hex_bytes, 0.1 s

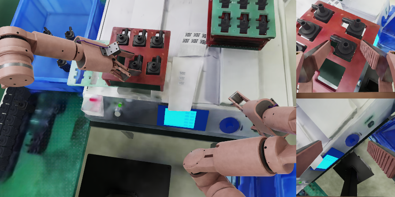R 239 620 157, 5 96 29, 62 19 -76, 81. L -84 574 313, 62 76 22, 35 -2 -94, 60. Camera 875, -7 94 33, 100 7 0

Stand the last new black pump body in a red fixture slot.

80080080080080080000082A80079F800800800416
